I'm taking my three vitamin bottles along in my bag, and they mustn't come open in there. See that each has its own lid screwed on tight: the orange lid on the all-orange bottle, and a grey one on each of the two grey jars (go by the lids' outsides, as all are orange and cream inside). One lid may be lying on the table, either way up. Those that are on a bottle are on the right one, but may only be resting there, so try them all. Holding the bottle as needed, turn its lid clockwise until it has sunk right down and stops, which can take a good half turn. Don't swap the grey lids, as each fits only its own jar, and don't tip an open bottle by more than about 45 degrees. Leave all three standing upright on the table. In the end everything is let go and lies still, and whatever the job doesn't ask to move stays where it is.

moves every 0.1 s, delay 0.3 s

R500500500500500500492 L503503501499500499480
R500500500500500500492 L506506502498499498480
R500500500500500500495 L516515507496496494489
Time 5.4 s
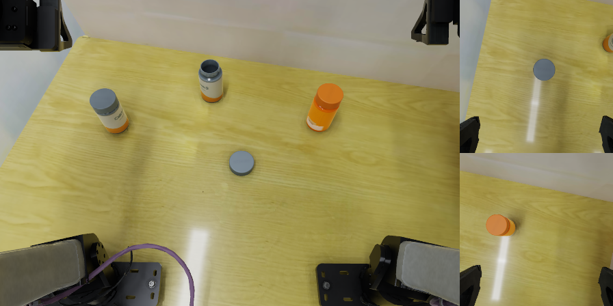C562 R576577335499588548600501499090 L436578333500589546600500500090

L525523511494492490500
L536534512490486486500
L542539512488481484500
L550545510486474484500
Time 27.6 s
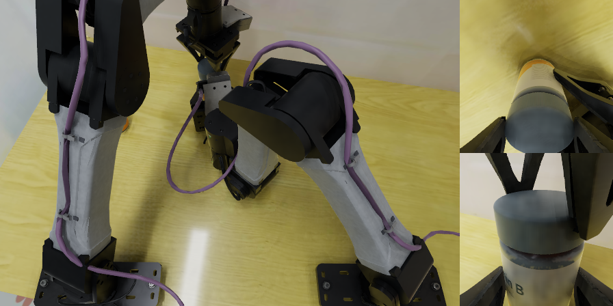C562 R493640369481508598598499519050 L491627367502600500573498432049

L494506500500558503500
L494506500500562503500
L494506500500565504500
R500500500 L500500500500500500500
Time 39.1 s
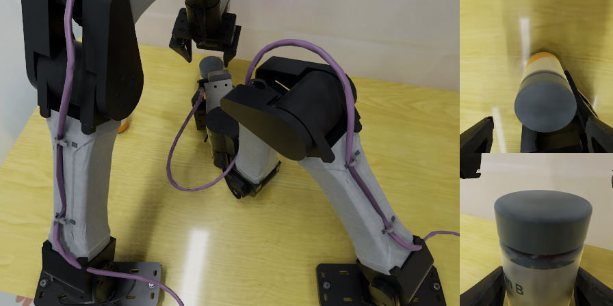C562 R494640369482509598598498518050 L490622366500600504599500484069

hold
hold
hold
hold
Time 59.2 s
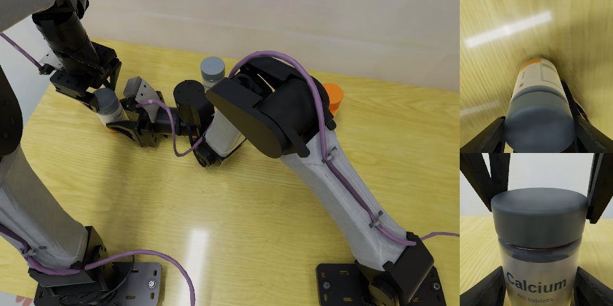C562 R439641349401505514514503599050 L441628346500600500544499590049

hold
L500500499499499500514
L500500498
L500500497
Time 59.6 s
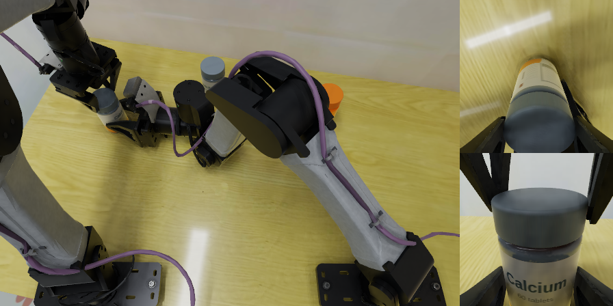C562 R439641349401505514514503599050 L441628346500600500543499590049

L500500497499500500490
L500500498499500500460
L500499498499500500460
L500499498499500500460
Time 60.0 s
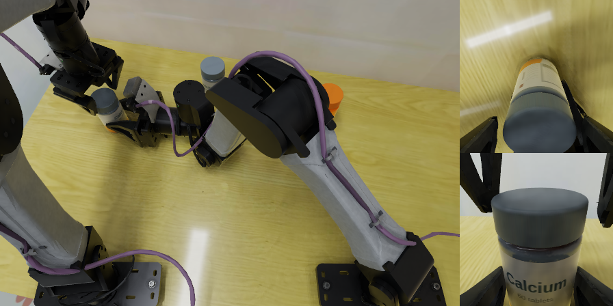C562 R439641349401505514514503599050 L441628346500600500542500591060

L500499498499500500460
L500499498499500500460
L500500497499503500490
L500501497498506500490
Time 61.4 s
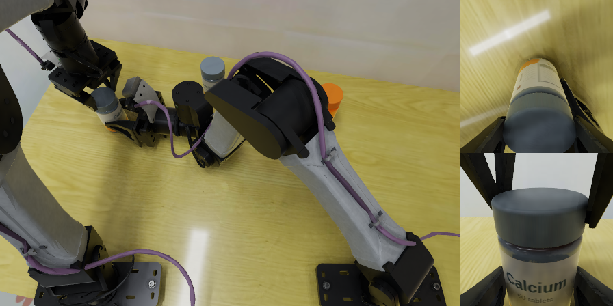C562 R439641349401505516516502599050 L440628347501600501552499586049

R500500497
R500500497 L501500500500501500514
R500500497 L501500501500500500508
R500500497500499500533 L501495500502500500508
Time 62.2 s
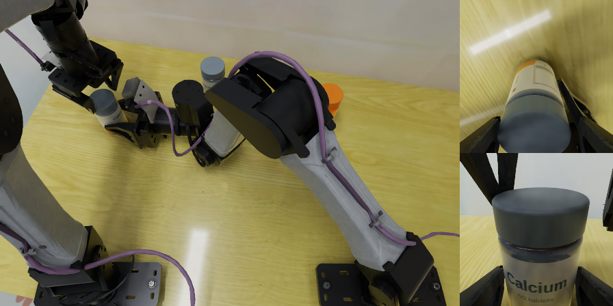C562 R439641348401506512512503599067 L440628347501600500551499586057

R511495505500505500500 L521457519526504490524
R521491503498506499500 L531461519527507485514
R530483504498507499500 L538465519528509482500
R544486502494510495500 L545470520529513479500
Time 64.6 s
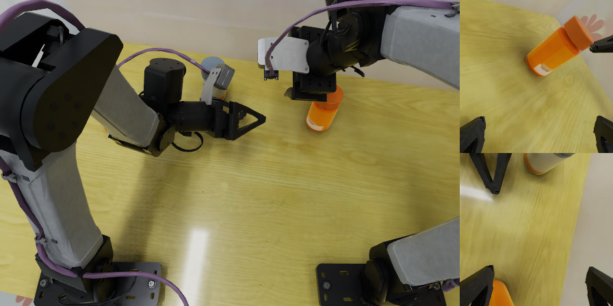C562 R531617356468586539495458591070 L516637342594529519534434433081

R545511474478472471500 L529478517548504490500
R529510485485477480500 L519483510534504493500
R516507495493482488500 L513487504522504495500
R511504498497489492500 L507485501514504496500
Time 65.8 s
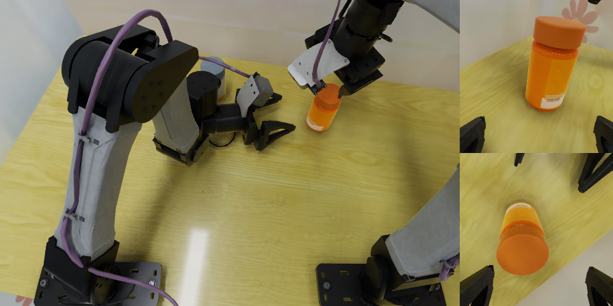C562 R548618352495599513447486583070 L531640348597513520521486403081

R509502496498499495500 L505483499507503495500
R509502496498499495500 L505483499507503495500
R509502496498499495500 L505484499507503496500
R508502496498499495500 L505484499507503496500
R506502497498499496500 L505484499507503496500
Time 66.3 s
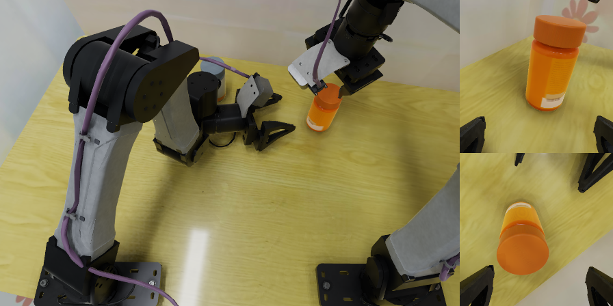C562 R548618352496599513446487583070 L531640348597513520521486403081

R504502497498499497500 L505484499507503495500
R503502498 L505484499507503495500
R502502498 L504485499507503496500
R501501499 L504487499505503496500
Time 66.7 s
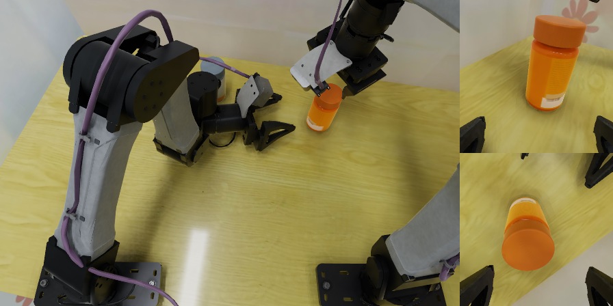C562 R549618351499599513445489583070 L532640348597513520521486403081

L504488499505503497500
L504488499505503497500
L503488498505502497500
L503488498505502497500
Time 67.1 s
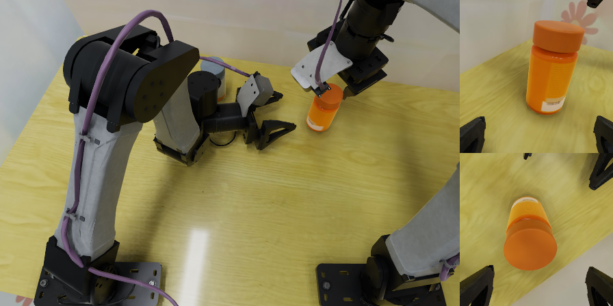C562 R550619351499599512445490583070 L532639349597512520521488403081

L503488498505502497500
L503488498505502497500
L503488498505502497500
L503489499504502497500
L502491499503502497500
L501493499502502498500
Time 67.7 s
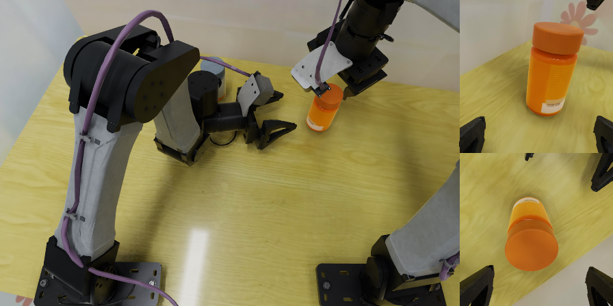C562 R550619351500599511445490583070 L532639349597511519521489403081

L501495500
L501496500
L501496500
L501496501
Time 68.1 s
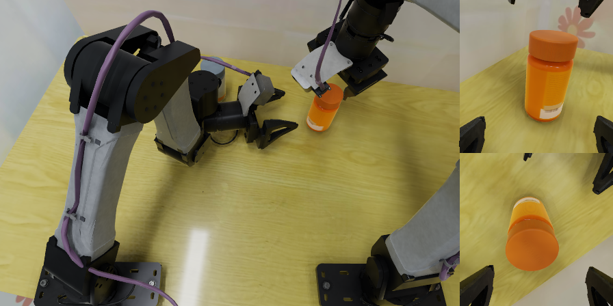C562 R550619351500599511445491583070 L533637348598509519520491402081

R500502500 L505497501501502499500
R500505500499500500500 L510498502502502499500
R501509499497500500500 L519501503503504498500
R501514499495501500500 L526507502502506498500
R501517499494501499500 L531513502502506498500
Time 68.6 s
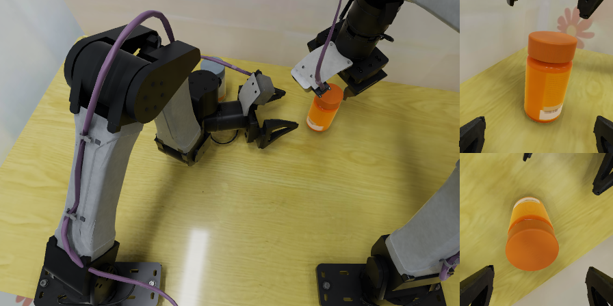C562 R550619351500599511445491583070 L533636349598509518519492402081

R501517499494501499500 L532514500502507498500
R502514499495501499500 L528512499502506498500
R502511499496501500500 L524509499501505499500
R502507499 L516507500500503499486
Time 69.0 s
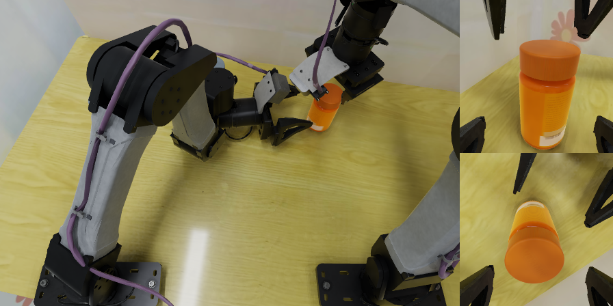C562 R550623350501600506445496583070 L542637349599505513513496401081

R502505499 L510507500500502500486
R502502499 L504508500499501501492
R501502499 L501508501
R501502499 L500508501
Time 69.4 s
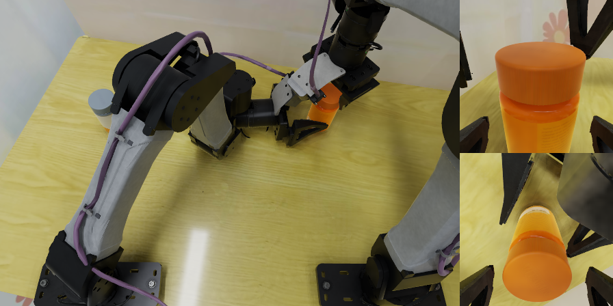C562 R550627350501600502445499583070 L550638349600502507507499400068

R501502499 L500508501
R501502499 L500508501
R501502499 L500508501
R501502499 L500508501
R501502499 L500507500
R501502499 L500505500
R500502499 L500503500
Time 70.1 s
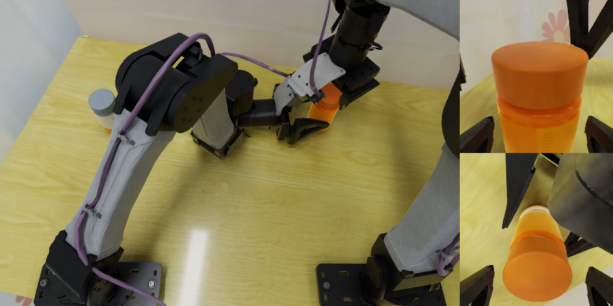C562 R550627350501600502445499584070 L551639349600502507507499400068

hold
hold
hold
hold
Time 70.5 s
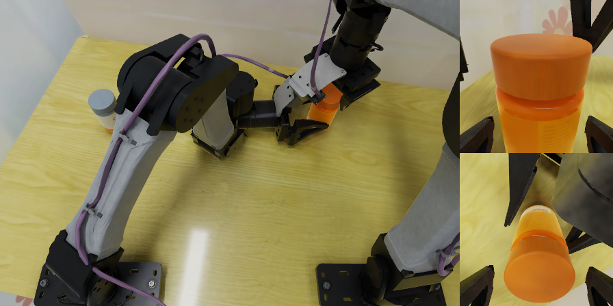C562 R551627350501600501445500584070 L551640349600503507507499400068

hold
hold
hold
hold
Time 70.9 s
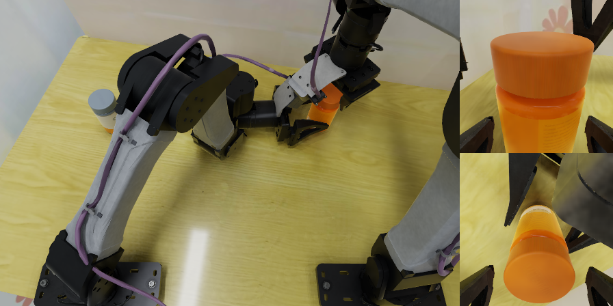C562 R551627350501600501445500584070 L551640349600503507507498400068

L499499499500500500493
L499499499500500500493
R500500500500500500475 L499499499500500500460
R500500500500500500475 L499499499500500500460
R500500500500500500486 L499499499500500500460
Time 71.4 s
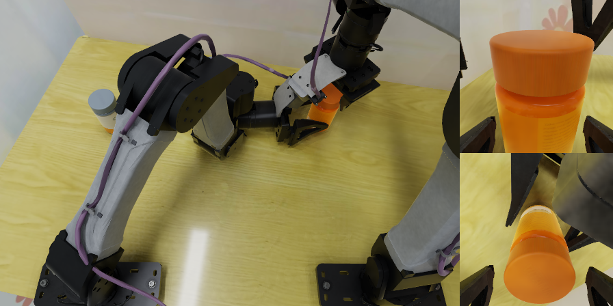C562 R551627350501600501445500584070 L551641349600504507507498400063

L499499499500500500460
L499499499500500500460
hold
R500502499499503500506
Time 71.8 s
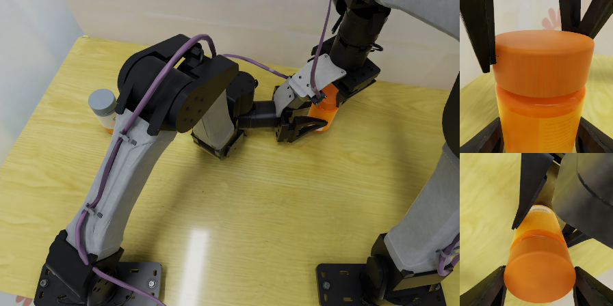C562 R551627350501600501445500584049 L551641349600504507507498400051

R500504498498506500500
R500506498497517500500
R500508497497526500500
R500508498497540500500
R500508498497551500500
R500508498497559500500
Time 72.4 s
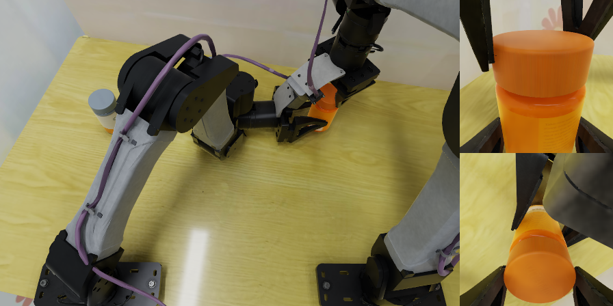C562 R551627350501600501455500589049 L551641349600504507507498400051

R500508498497563500500
R500508499497566500500
R500508499497567500500
R500507499498567500500
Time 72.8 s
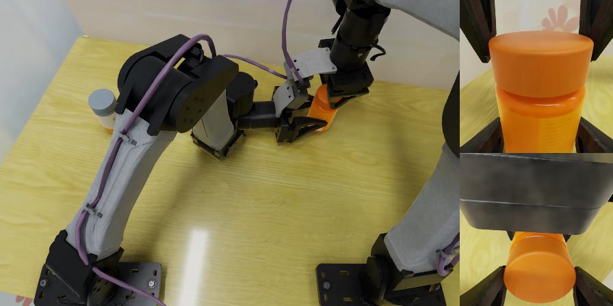C562 R551627349501600500495500600049 L550641349600504507507498400051

R500507500498567500500
R500507500498567500500
R500506501499567500500
R500505502499567499500
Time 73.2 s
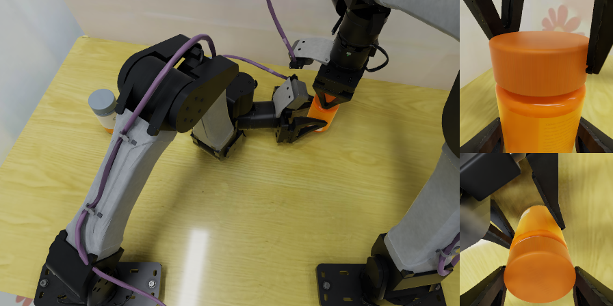C562 R552628348500600498554501584049 L550641349600504507507498400051

R501505501499567499500
R501504502499567499500
R502504502500567499500
R502504502500568499500
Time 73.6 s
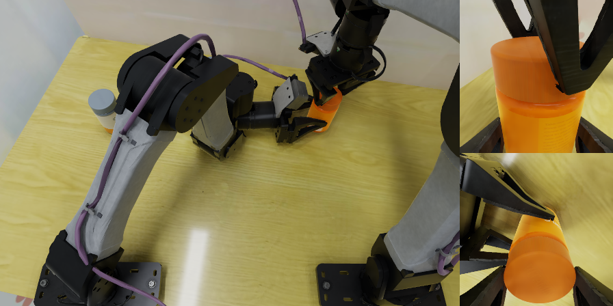C562 R552628347499600497593502536049 L550641349600504507507498400051

R500500500500500500500 L500500500
R500500500500500500500
R500500500500494500500
hold
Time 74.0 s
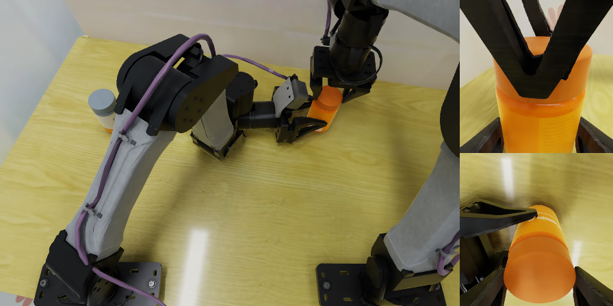C562 R551628347498600497598501482049 L550641349600504507507498400051

hold
R500500502501500500514
R501500504
R501500504
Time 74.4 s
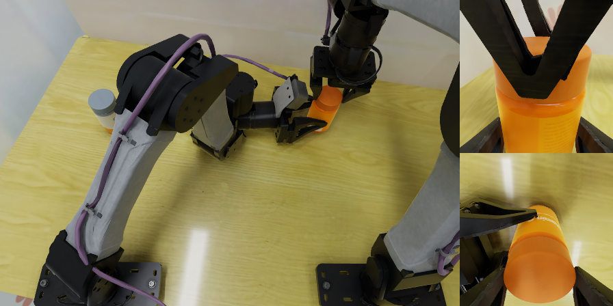C562 R551628347498600497599501485049 L550641349600504507507498400051

R501500504501500499491
R501500504502500499460
R501500504502500499460
R501500504502500499460
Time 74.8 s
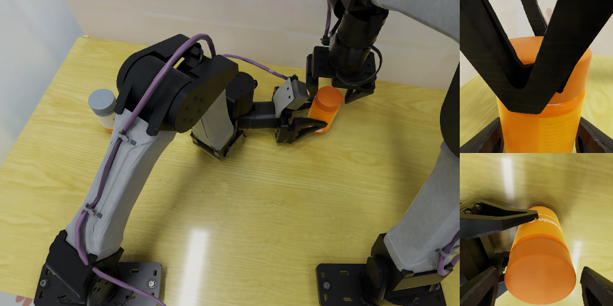C562 R551628346498600497599501485060 L550641348600504506506498400051

R501500504501500499460
R501500504501500499460
R501501504501503499490
R501502503501506499490
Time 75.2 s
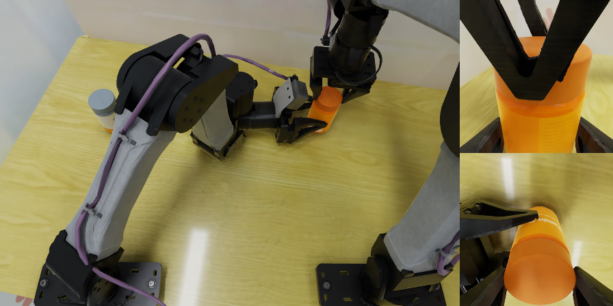C562 R551628346498600497599501485049 L550641348600504506506498400051

R501502503501513499490
R501503503500518499490
R501503503500522499490
R501503503500525499490
R501503503500526499490
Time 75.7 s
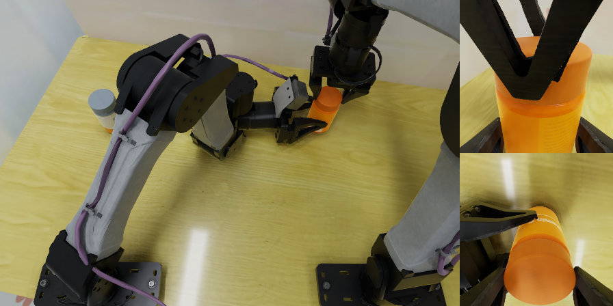C562 R551628346498600497598501479049 L550641348600504506506498400051

R501503503500527499490
R501503503500528499490
R501503503500528499490
R501503503500528499490
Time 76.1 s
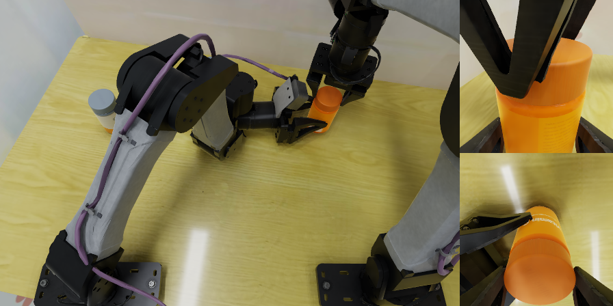C562 R551628346498600497592501460049 L550641348600504506506498400051

R501503503500529499490
R501503502500529499490
R501503502500530499490
R501503502500530499490
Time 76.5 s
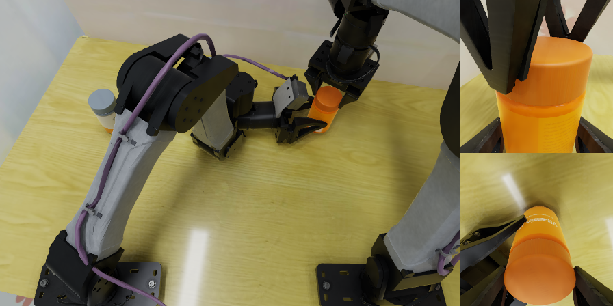C562 R550628346497600498580501440049 L550641348600504506506498400051

R501503502500530499490
R500500500500500500490 L500500502
R500500500500500500490 L501500504501497500490
L501500505501497500490
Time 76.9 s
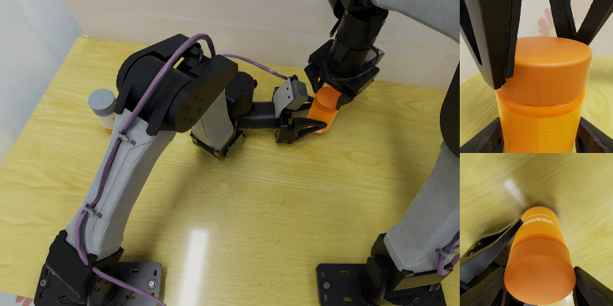C562 R550628346497600497568500427049 L550641348600504504504497400051

L501500504501497500490
L500500504501497500490
R502500504501501499514 L500500504501497500490
R503500508503501499505 L501500504501497500490
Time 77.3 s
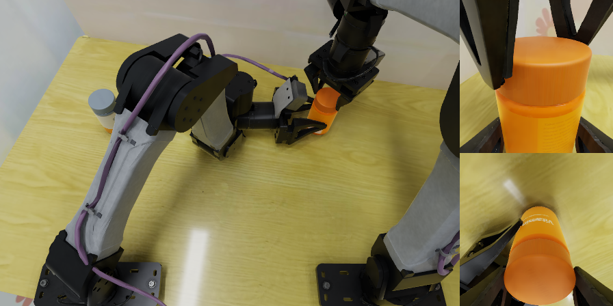C562 R550628345497600497567499426049 L550640347600504503503497400051

R503500507503501499500 L501500504
R503501506
R503501504501501499460
R503501503501501498460 L501500497
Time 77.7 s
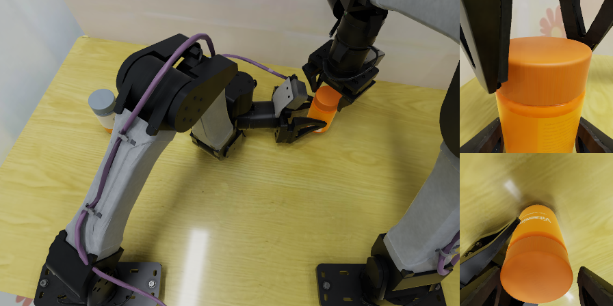C562 R550628346497600498567500426053 L550640349600504507507497400051

R504500502500501498460 L500500497
R504500502500501498460 L500500497
R504500502500501498460 L500500497
R504501502500504498490 L500500497
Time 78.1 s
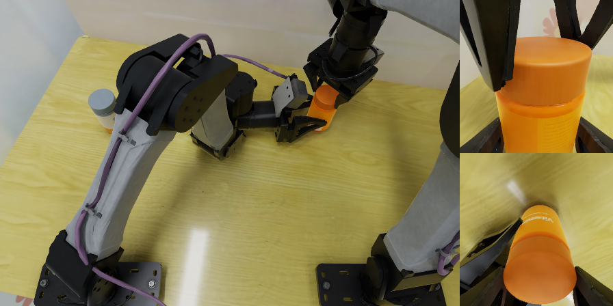C562 R549628347497600499567501426049 L550640349600504507507498400051

R504502501500507498490 L500500497
R504502501499514498490 L500500498
R504503501499520498490
R504503502500526498490
R504503503500532498490
R500500500500500500490 L500500503
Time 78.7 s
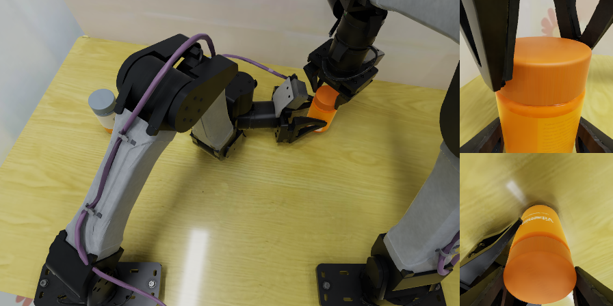C562 R549628346497600498566501425049 L550640348600504506506497400051

R500500500500500500490 L500500505501497500490
L500500505501496500490
L500500504
L500500504
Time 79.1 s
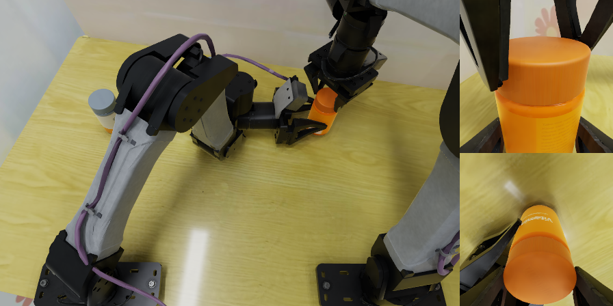C562 R549628345497600496561499421049 L550640347600504503503497400051

R503500499500501500514 L500500504
R506500499500502500509 L500500504
R506496499501502500509 L500500503500498500531
R504490499503501500500 L500500499499501500531
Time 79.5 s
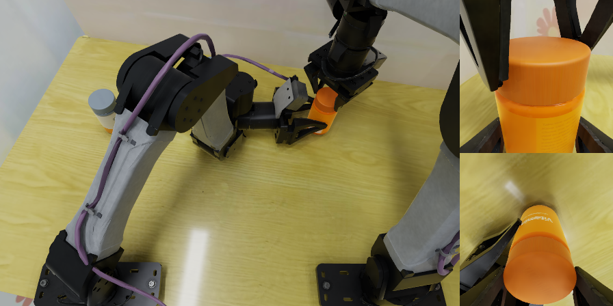C562 R550628345497600497562499421049 L550640347600504504504497400051

R503481499506501500500 L499500498498502500527
R502472499509500501500 L499501497498503500500
R502465498512500501524 L494499497498502501500
R503464495512500501524 L489497497497501501500
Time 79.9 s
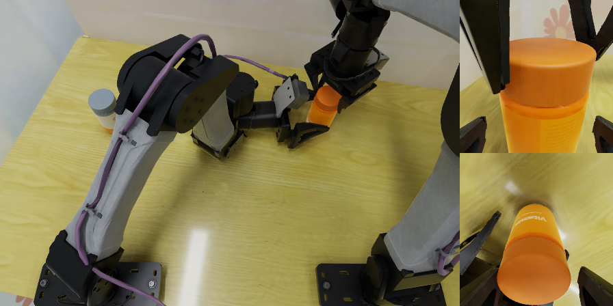C562 R550628345496600497560500420058 L551640349600504508508499400080

R503469491511500501513 L478493496496499502500
R504473489509500500500 L470487496495497502500
R504476487508500500500 L458476498495495501500
R504477487508500500500 L451472497495493501500
